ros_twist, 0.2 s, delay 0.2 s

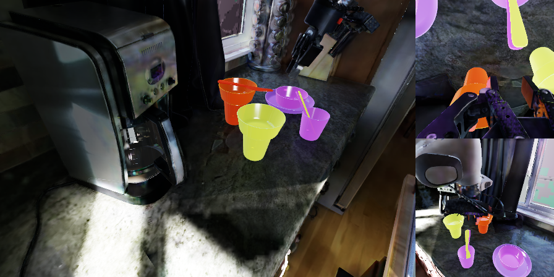R 481 -64 202, 22 21 -95, -58 81 4, 34. Camera 258 540 422, 52 -60 -61, -75 -67 2

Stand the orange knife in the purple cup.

twist: {linear: {x: 0.104, y: 0.045, z: -0.003}, angular: {x: -0.22, y: 0.33, z: -0.16}}
gripper: {position: 0.034}
